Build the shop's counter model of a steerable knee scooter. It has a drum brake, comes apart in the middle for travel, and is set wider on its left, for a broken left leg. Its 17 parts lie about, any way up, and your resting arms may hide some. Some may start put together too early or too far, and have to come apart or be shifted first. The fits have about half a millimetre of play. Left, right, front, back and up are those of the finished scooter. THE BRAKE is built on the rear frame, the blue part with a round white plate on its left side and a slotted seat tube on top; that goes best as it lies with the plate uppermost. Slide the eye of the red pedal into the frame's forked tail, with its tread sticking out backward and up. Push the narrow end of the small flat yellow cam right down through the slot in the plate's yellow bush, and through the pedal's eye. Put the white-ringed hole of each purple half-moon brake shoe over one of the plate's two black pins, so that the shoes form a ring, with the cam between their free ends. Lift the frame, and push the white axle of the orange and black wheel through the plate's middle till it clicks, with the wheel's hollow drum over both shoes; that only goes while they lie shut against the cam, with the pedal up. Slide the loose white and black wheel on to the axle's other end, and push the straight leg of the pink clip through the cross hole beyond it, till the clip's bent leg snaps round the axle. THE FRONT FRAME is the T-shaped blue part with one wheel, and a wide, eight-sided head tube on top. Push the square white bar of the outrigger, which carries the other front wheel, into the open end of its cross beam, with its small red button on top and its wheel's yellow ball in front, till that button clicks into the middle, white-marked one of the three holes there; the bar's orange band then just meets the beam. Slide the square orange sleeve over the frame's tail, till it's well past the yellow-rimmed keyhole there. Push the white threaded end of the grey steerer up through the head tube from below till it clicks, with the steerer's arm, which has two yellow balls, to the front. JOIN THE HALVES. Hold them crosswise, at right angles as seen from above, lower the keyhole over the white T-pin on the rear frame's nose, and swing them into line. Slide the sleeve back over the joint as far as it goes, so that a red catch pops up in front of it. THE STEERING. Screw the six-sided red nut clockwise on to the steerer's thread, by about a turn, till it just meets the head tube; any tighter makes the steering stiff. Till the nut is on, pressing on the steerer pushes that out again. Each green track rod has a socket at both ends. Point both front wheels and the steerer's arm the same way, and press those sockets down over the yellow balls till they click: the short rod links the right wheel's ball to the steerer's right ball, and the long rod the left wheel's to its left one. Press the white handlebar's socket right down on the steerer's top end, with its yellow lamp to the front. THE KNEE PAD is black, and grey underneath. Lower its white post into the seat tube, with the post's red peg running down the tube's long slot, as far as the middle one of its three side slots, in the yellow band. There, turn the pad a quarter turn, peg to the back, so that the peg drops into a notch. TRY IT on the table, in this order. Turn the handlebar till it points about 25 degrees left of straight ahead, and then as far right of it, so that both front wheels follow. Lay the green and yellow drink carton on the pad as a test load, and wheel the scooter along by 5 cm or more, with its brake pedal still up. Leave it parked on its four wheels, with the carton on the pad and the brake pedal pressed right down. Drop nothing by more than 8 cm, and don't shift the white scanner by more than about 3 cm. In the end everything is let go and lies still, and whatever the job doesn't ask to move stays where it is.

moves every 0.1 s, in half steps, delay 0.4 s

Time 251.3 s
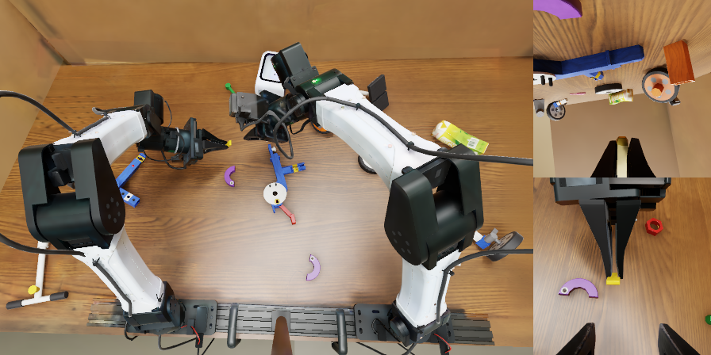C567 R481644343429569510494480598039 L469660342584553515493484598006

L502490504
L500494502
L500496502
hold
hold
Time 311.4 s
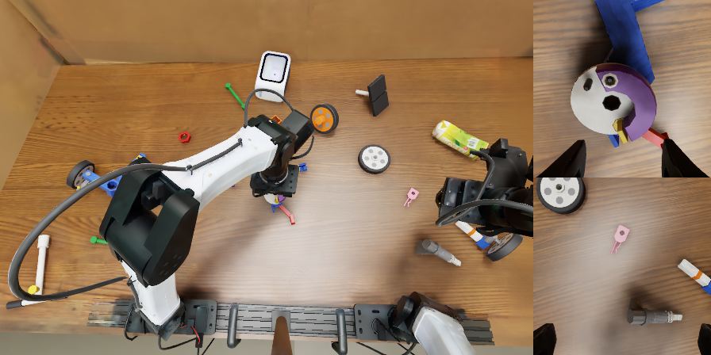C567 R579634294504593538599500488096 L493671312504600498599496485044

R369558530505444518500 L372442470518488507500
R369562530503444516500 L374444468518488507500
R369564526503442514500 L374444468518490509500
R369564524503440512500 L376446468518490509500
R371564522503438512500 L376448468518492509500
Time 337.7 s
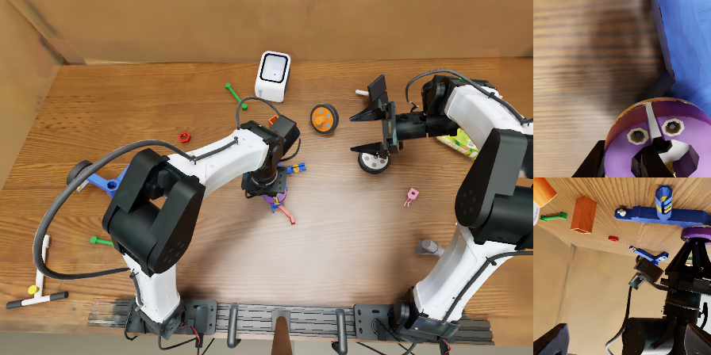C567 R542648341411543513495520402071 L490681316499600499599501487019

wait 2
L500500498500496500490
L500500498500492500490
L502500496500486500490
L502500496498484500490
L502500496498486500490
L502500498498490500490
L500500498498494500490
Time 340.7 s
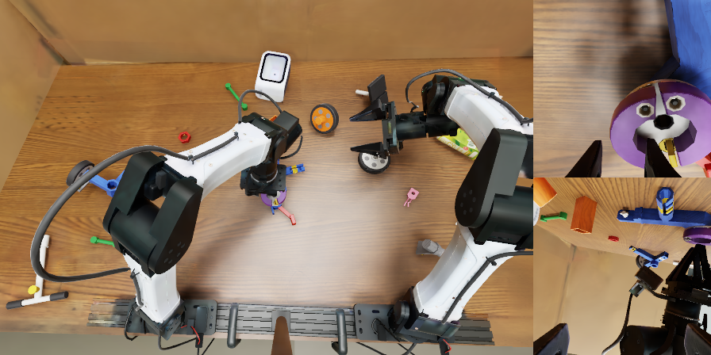C567 R542648341411543513495520402071 L489676314495600494600505493024

hold
hold
hold
L486494495502500500500
L472488491504498502500
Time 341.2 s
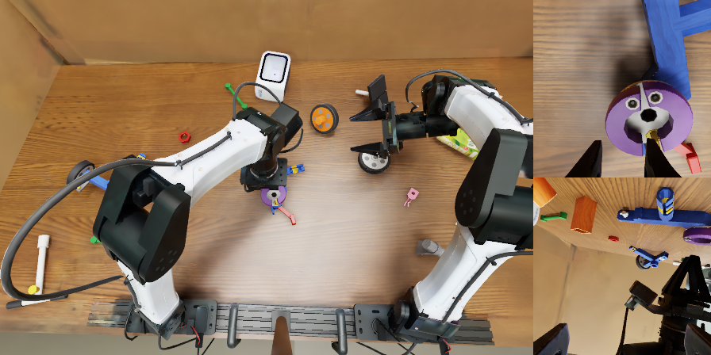C567 R542648341411543513495520402071 L491671316498600499600501493024

R488510499500498492475 L435472477508492502500
R474520495497496484475 L404462469510488504500
R445542487492490462488 L380454470514484503500
R417554478487484447500 L373452474516484505500
R403564475485482431500 L368456468514486507500
R405576475482484423500 L366460464512486509500
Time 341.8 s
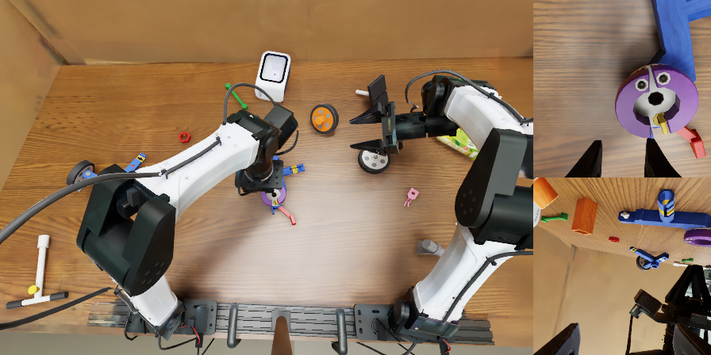C567 R541650341412545513496520402047 L485666312500600502600500495024

R421584482484488425500 L366462462512486509500
R432584497491492428500 L368462464512488509500
R459576512495498446500 L368462462512488509500
R481568513496504460500 L372464462510490510500
R499542516501506476500 L374464460508492510500
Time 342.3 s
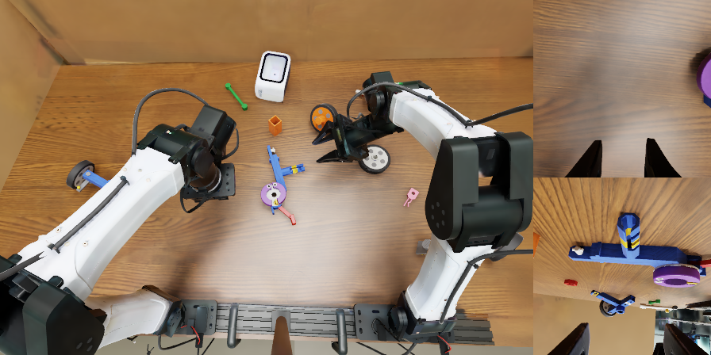C567 R518662333433574492520508402046 L460652307501599515600498507024

R507522526505506486500 L378464460508494508500
R507510524506504490500 L386464463508496506500
R505508520504504492500 L394460469510500502500
R505508520504502494500 L423464484508504502500
R503508520504502494500 L448472493508508500500
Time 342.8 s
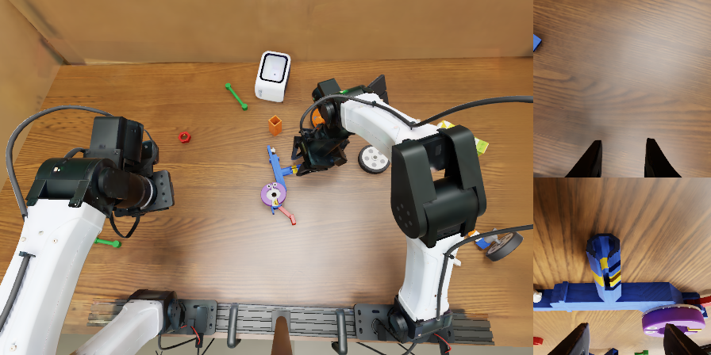C567 R511672332451586487524500403046 L433640299495596527598499522024

R503506516 L476488499504510498500
R502506510 L490496502502508498500
R500502504 L498502504500506498500
L498502504
L496502502
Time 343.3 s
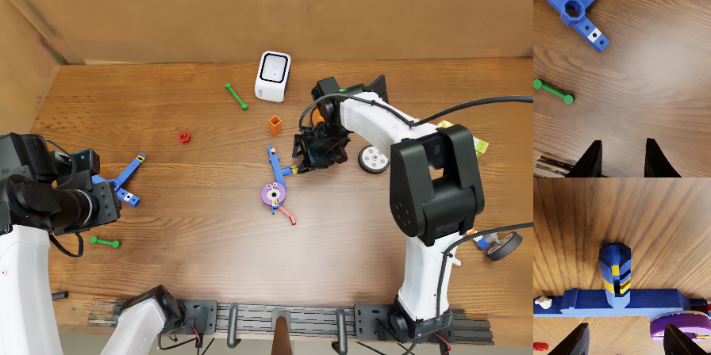C567 R511673334453588489523500403046 L417633294492594532596499526024

L496502502
L496502502
L496502504
L498502504
hold
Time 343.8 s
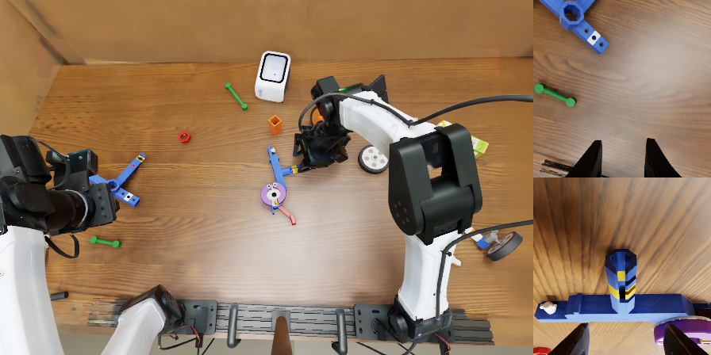C567 R511673334454588489523500403046 L417633294493594532597499523024

hold
hold
hold
R492508500500498502500
R484516499500498504500
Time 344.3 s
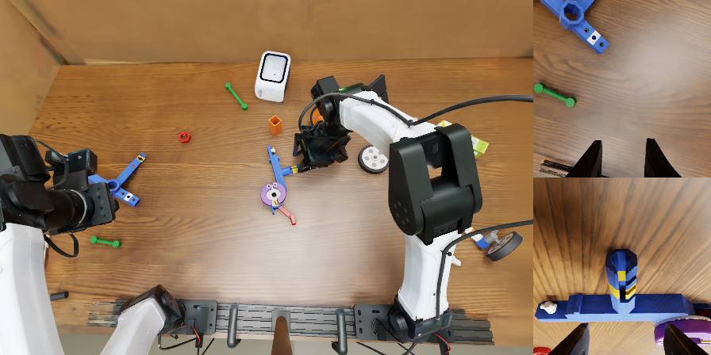C567 R511673334454588489523500403046 L417633294494595532597498523024

R486514499
R488514493
R488514491
R488518491496498504500
R487520487494498504500
R491518484494498504500
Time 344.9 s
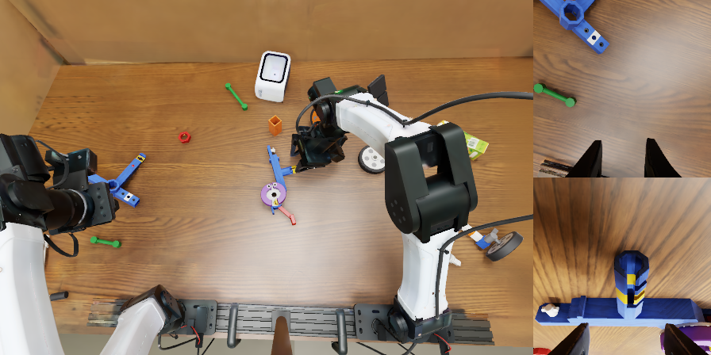C567 R510675335454588491524502403046 L416633294494595532597498523024

R491516484494500504500
R491518482494500502500
R493518480492500502500
R497518476490500500500
R501514478492500502500
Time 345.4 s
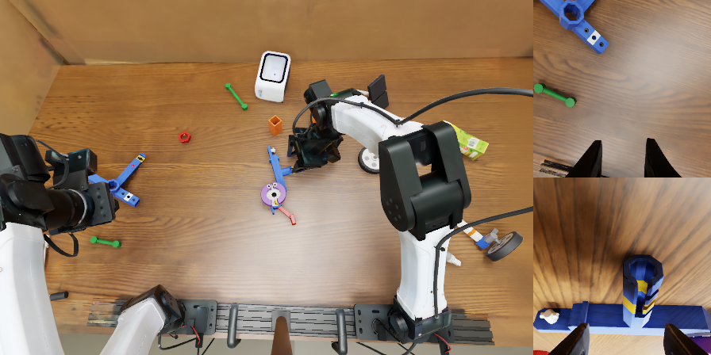C567 R507678336453588492525504403046 L416633294494595532597498523024

R501512480492500502500
R501510480492500502500
R503512478492500500500
R503510482492500500500
R501504488
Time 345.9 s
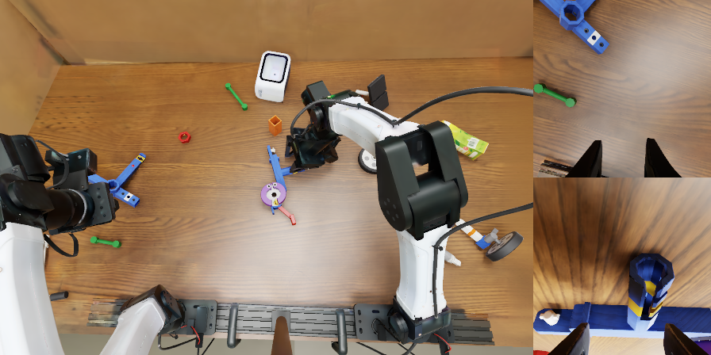C567 R506679337452588492525504403046 L416633294494595532597498523024

R500502494
R500502494
R502502496
hold
hold
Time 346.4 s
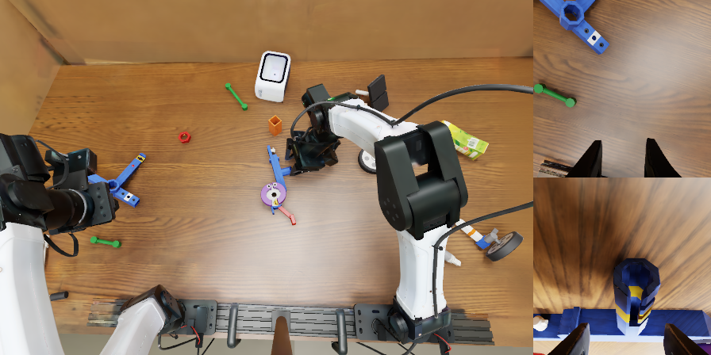C567 R506680335452587489525502403046 L416633294494595532597498524024

hold
R496506498
R494512498
R492516496
R492516498
R490514502
R490514502
R492510502
R496506502
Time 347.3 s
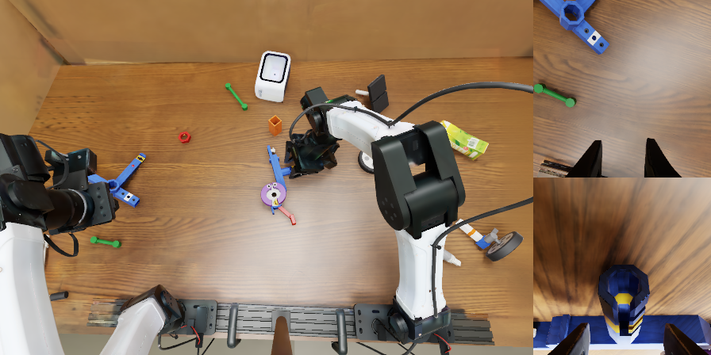C567 R506682333452587487525499403046 L416633294494595532597498524024

R498502504
R498500506
R498500506
R498500504504500500460
R500500502502500500460
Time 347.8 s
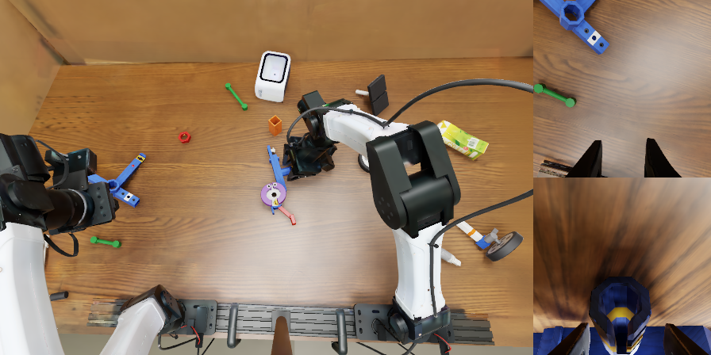C567 R505684333452587487525499403046 L416633294494595532597498524024

R500500500502500500478
R500500500502500500480
R502500500500500500480
R502500500500500500480
hold
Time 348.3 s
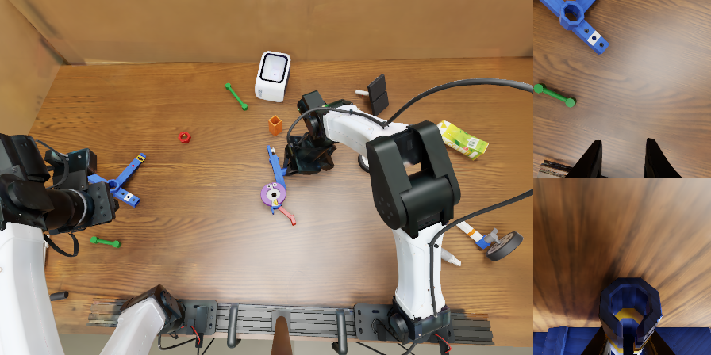C567 R504684333452587488524501403020 L416633294494595532597498524024

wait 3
R504484500 L514504509502506500535
R510470500 L529508519504510498535
R530452501 L551518528504516498516
R548436502 L566528531504518496500
R561424509508500502490 L576538530502518494500
R545430522514500503490 L551534514498510494500
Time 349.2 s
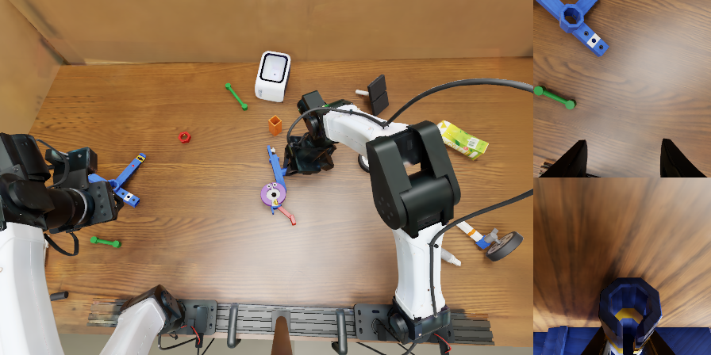C567 R504684333452587488524501403020 L418633296494594534598499521058

R549428522516498505490 L551534512498508494500
R561430515512496505490 L557538521498512496500
R577428514512498505490 L571544527498518496500
R563432521516498505490 L553542515496512496500
R561440521518496507490 L551542514496512498500
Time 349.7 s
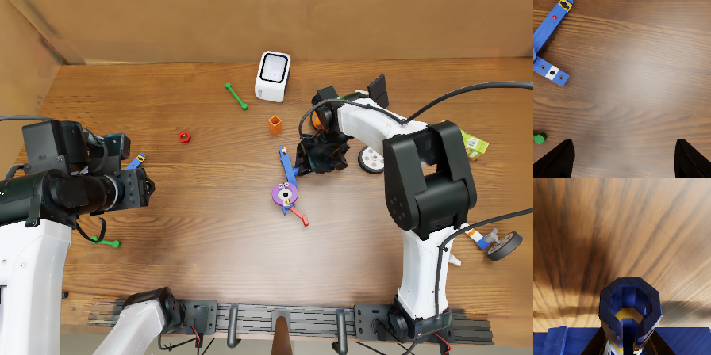C567 R513678331453587485524496403020 L430634305501591542600496508058

R567450513516494505490 L557542521498514498500
R579454512514494505490 L567546527498518498500
R567458513514496505490 L551544514494514500500
R565464513516494503490 L551544512496514500500
R567470511516494503490 L555544519498516500500
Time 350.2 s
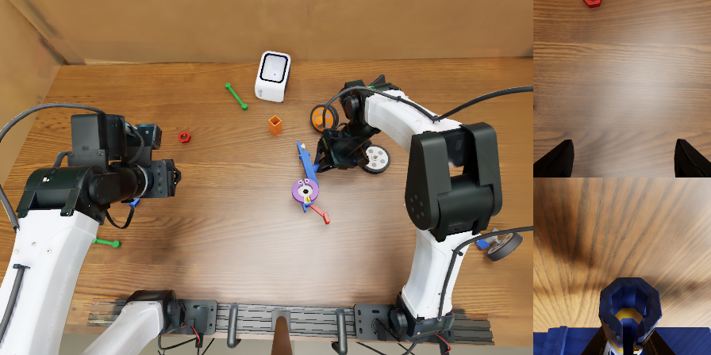C567 R527674331453587484523495403020 L443638314509588547600493494058

R578476508514496501490 L565548523498520500500
R567478509512496501490 L549546512496514500500
R550478506510494502490 L551544512496516500500
R536480504508494502490 L555544517498518500500
R534482508508496502490 L567548523498522500500
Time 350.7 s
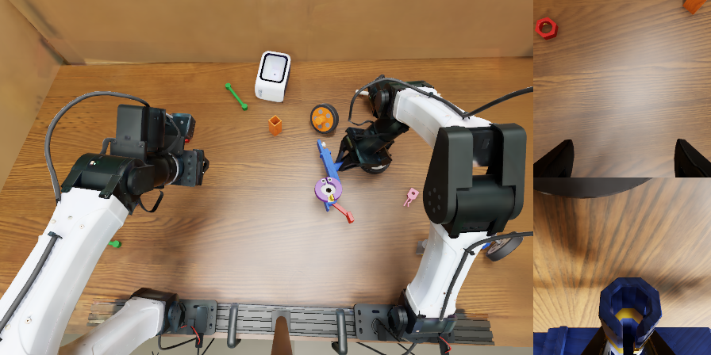C567 R542673332451586486523497403020 L457642323517585549598492480058

R531484511508498500490 L551542514498518502500
R523484513508498500490 L553536515500518502500
R515484511508498500490 L559530523502522502500
R511484512506498500490 L569534529502526502500
R511484512506500500490 L557524523502522502500
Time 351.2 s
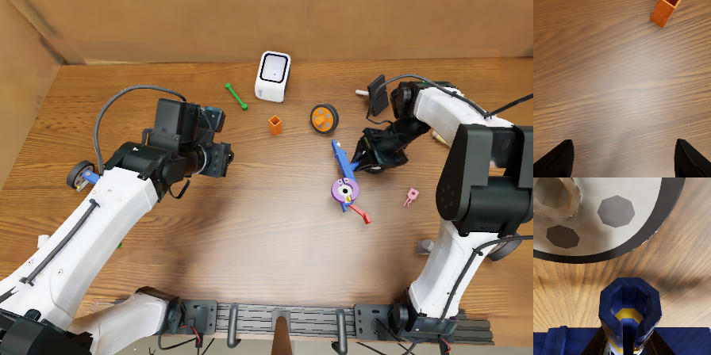C567 R549673331451586487524498403020 L468648330523584550595492470058

R511484512 L561518527506524498500
R509484512 L568516531508526498500
R509484512 L578522536508528498500
R505484514506500500490 L561522521502524500500
R503488512 L563520523504526500500
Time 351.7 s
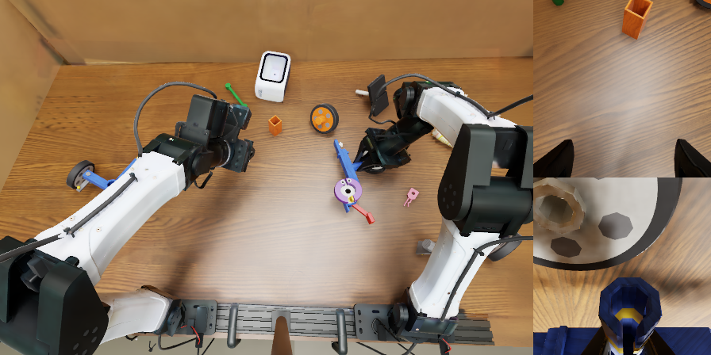C567 R550673331452586487525499403020 L479653336529582550591493459058

R500490506 L569518529506528498500
R500494502 L580522536508530498500
R500494502 L563524521504526500500
R500494502 L563522521504526500500
R500494502 L569520527506528498500
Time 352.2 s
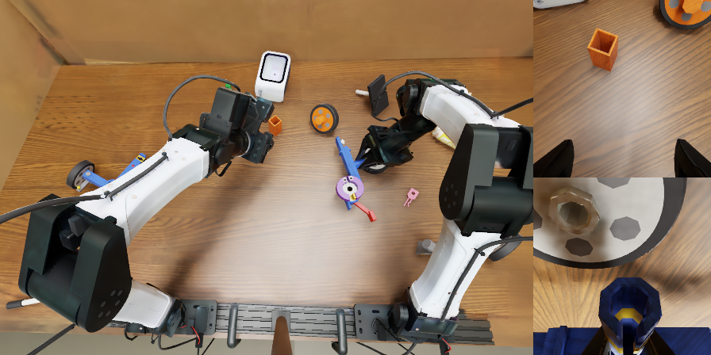C567 R551672332452587488525500403020 L492656345537578550585494447058

R500496502 L582522534508530498500
R500496502 L565524521504526498500
R500496502 L561526517504524500500
R500496502 L555522517504522498500
R500496502 L555522517506522498500
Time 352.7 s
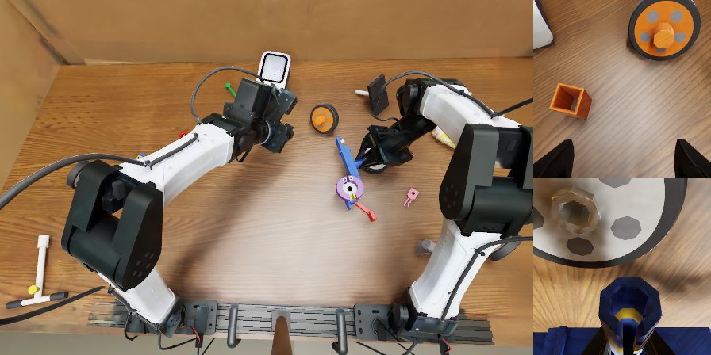C567 R551672332452587488525500403020 L505660354544575549577496436058

R500496500 L549524510502520500500
L540522506502518500500
L534518504502516500500
L528518501500514500500
L526518499500512500500
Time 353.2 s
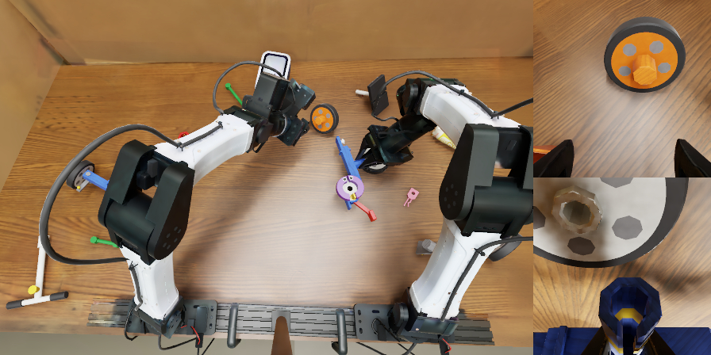C567 R551672332452587488525501403020 L515664360550573546570497429058

L526518499500510500500
L526520499500510500500
L526520499500510500500
L522518497498510500500
L518516493498508500500
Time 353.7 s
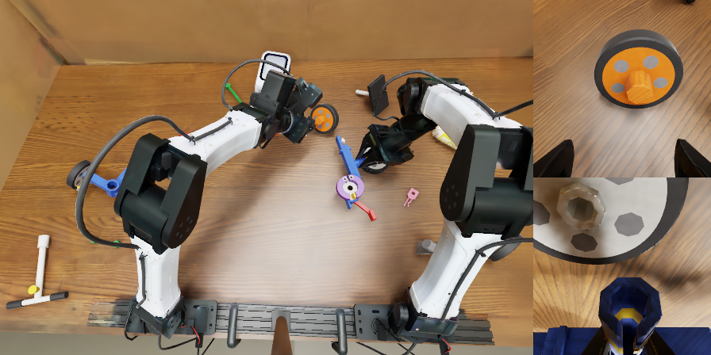C567 R551671332452587489525501403020 L518666362552572545567498426058

L514512491498508500500
L512512489498508502500
L512512489498508502500
L512514489498508500500
L510514490498506500500
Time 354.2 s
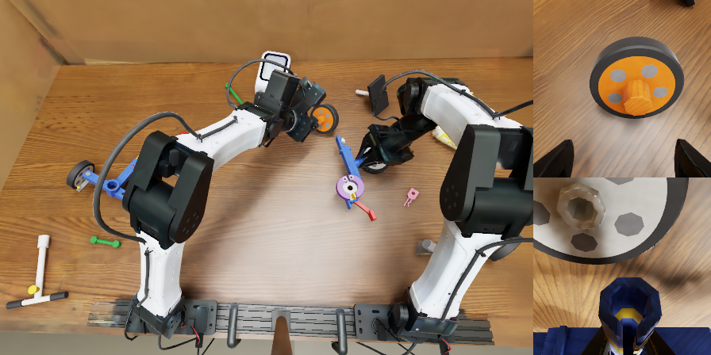C567 R551671332452587489525501403020 L520667363553572545567498425058

L504510492
L502506494
L500504496
L498504498
L498504498
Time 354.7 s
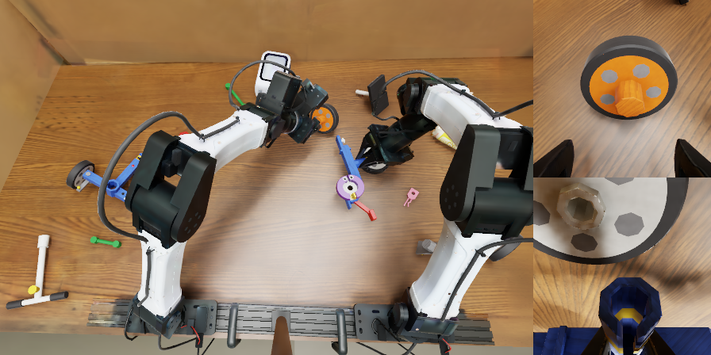C567 R551671332452587489525501403020 L522668363554572543564498424058

L498504498
L498506496
L498506496
L496506496
L496506496
L498504498
hold
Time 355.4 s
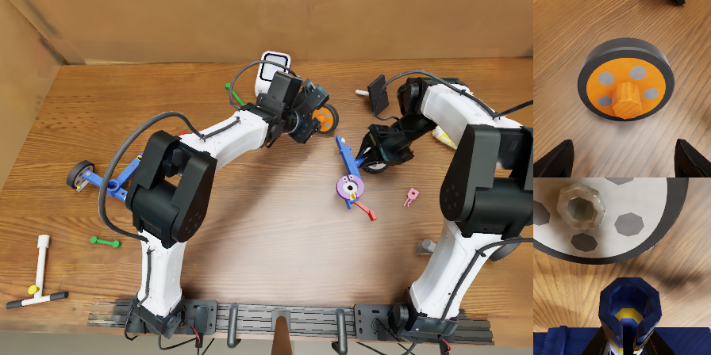C567 R551671332452587489525501403020 L522668363554572544564498423058

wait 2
L506504504500498500490
L514508509500498500490
L525516519500496500495
L531514529
L530504535504492498500
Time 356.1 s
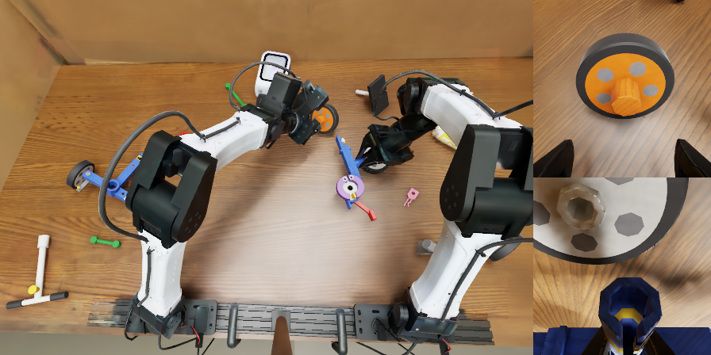C567 R551671332452587489525501403020 L522668362554572543564498423054

L520488531506492498500
L515486529506492498500
L515488529506494498500
L515492529506494498500
L515496527506494498500
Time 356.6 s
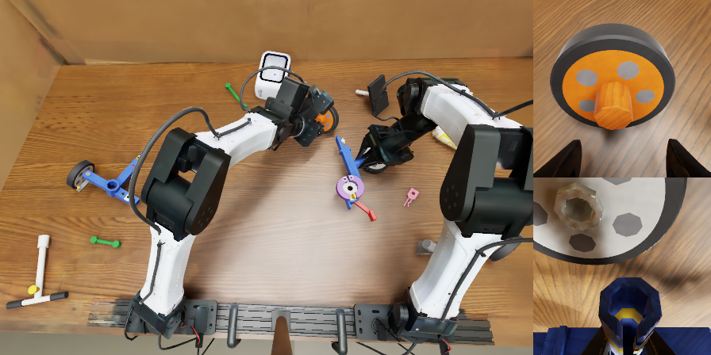C567 R551671332452587489525501403020 L526675363553574541564497423049

L513492525506494498500
L513488527506494498500
L513486527506494498500
L511484525506494498500
L509484522506496498500
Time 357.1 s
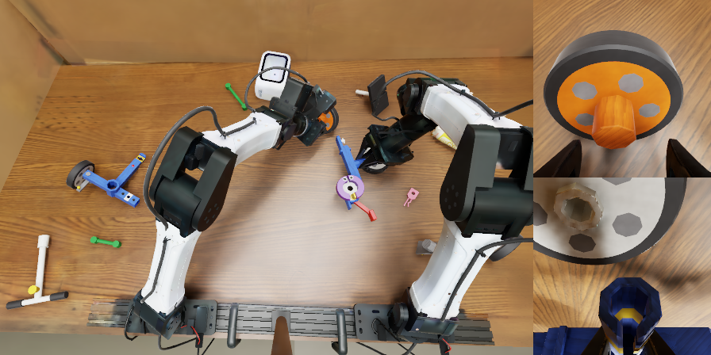C567 R551671332452587489525501403020 L528677365553574542564497423049

L507484520506496498500
L507482520506496498500
L507482520506496498500
L507482520506496498500
L505484516504496498500
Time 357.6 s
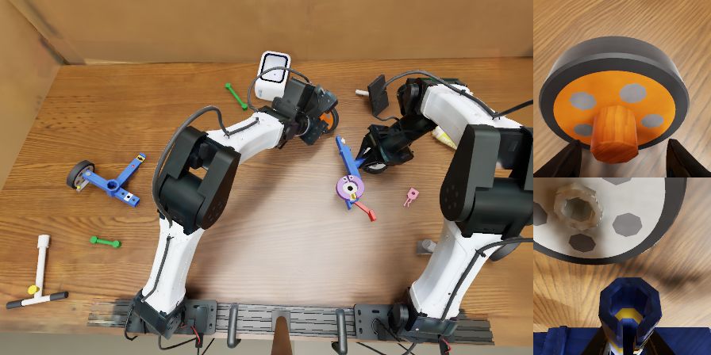C567 R551671332452587489525501403020 L529678366553574542564497424049

L502492510
L500496504
hold
hold
hold
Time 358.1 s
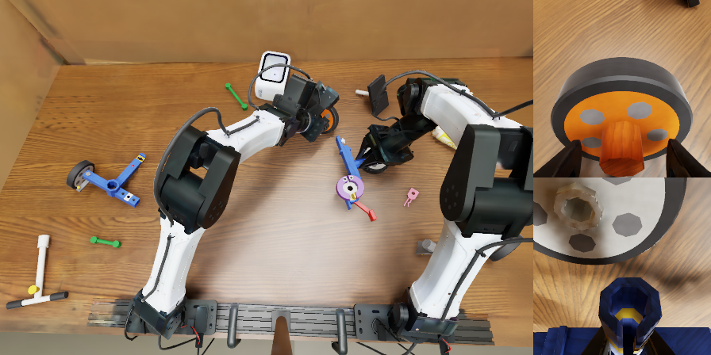C567 R551671332452587489525501403020 L530675368553572545565498424049

L500502500500500500460
L500502500500500500460
L500500500500500500480
L500500498500500500484
L500502500500500500484
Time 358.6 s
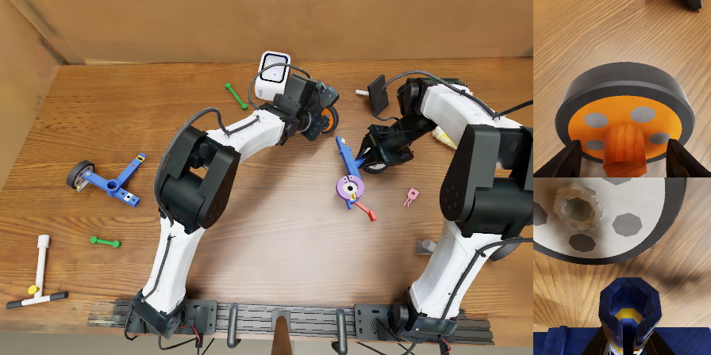C567 R551671332452587489525501403020 L530676368553572545566498425027

L500502498500500500484
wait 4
L496488496500498500490
L494474496500496500490
L471456485504480496490
L451434476508464490490
L420424462509442486490
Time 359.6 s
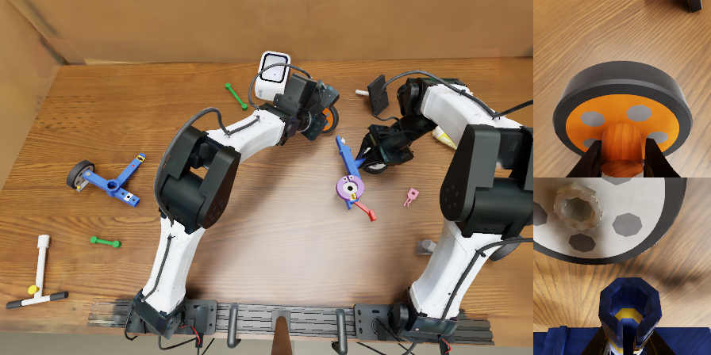C567 R551671332452587489525501403020 L530675369553572545566498425023

L404412463515426479490
L392410463519414475490
L384418464517410475490
R491494512506498502490 L378428462517406475490
R479488525514498503490 L374430462519404475490
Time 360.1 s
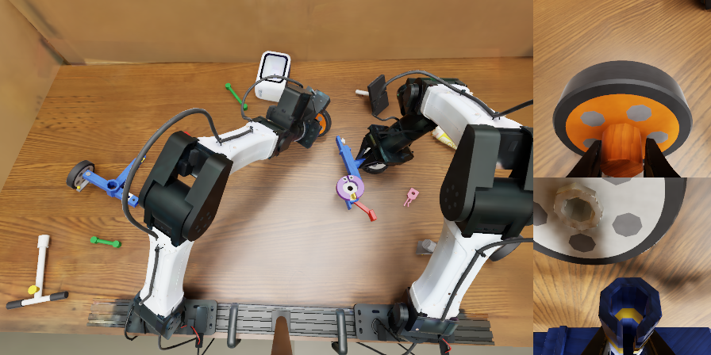C567 R551671332452587489525501403020 L521671362545567559581497441023

R453470554530496509490 L372428462521402473490
R428452578545494512490 L370426462525402473490
R402438589551492518490 L372430468525408473490
R392432589551492520490 L377438474523414477490
R392432589549492522490 L401450491519434481490
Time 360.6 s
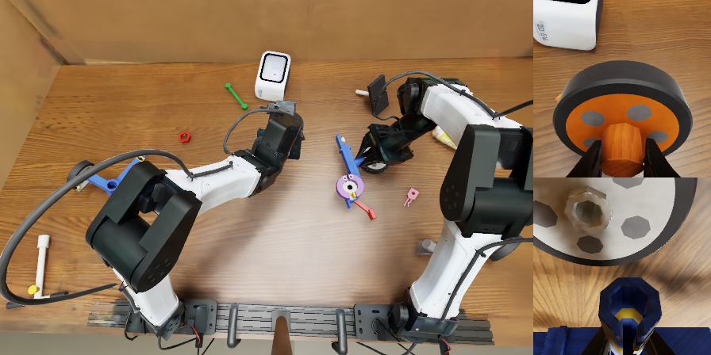C567 R551671336452587495525508403020 L501662352514557581599489491023

R396434589549494520490 L426458502519452485490
R396430589549492520490 L450464504515472489490
R396428589549492520490 L464468502510482496490
R394426591551492520490 L470472501508488498490
R395428597551492520490 L474472501506490500490
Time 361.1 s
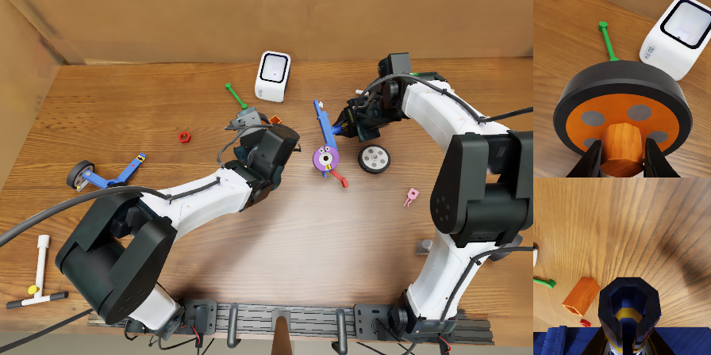C567 R533661357444579526529548417020 L485656348482550585592477533023

R395436599549490520490 L476472501506492500490
R397452601547490518490 L476472501506492500490
R399464597545490516490 L480474501506494500490
R396464595547492516490 L486484499
R395472565541494512490 L492498498
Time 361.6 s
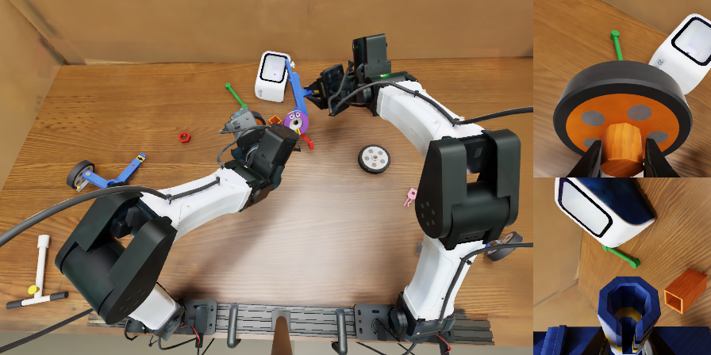C567 R514645377434555552526581447020 L483655348479549585590475537023

R394484537532496508490 L496506496
R393506491518498505490 L498508496
R396518461510502504490 L498506498
R418530454
R442530459496506500490
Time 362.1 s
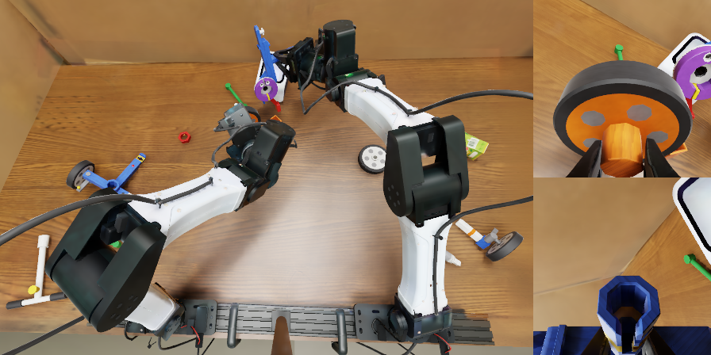C567 R495638392426530561521595478020 L480652349477546586588473539023

R471490485504508502490
R490468502508508504490
R500462510508508504490
R498460508508506504490
R496460506508504504490
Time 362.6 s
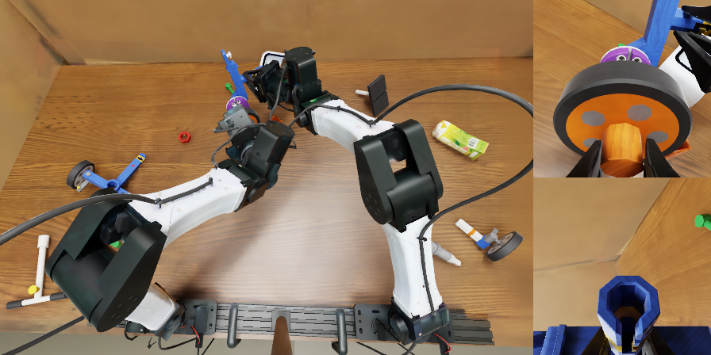C567 R478647382424530558522595479020 L480652349476546585588474539023

R496460506508504506490
R496462504508504506490
R496470504506502504490
R498486502
R498496502
